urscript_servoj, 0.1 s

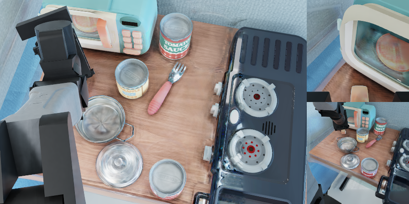R joints 21 109 56 13 -5 -12, 425 168 20, 67 35 -65, 53 -84 10, 24. Camera 88 -78 747, 37 8 -92, 21 -98 0
servoj([0.3637, 1.9022, 0.9693, 0.2207, -0.0859, -0.2123])
rq_move(173)

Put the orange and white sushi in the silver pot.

servoj([0.3638, 1.9022, 0.9693, 0.2215, -0.0878, -0.2123])
rq_move(231)
